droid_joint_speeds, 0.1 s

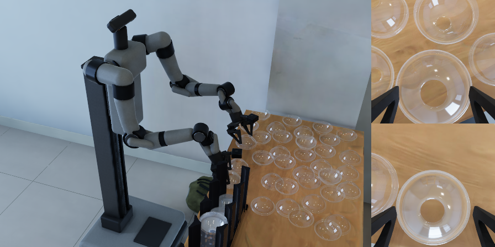R joints -1 3 -12 -108 4 77 0, 569 -105 37, 50 12 -86, 23 -97 0, 88. L joints -10 16 -14 -111 20 79 0, 575 123 81, 49 -18 -85, -35 -94 0, 78. Torso joints 696. Base. Camera 927 -1436 1239, -32 76 -56, 92 39 0

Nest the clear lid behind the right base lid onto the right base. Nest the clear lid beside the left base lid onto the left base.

[0.04, 0.00, 0.01, -0.22, 0.00, 0.14, 0.00, 0.00, 0.00, 0.00, 0.00, 0.00, 0.00, 0.00, 0.00, 0.15, 0.000, 0.000, 0.000, 0.00]
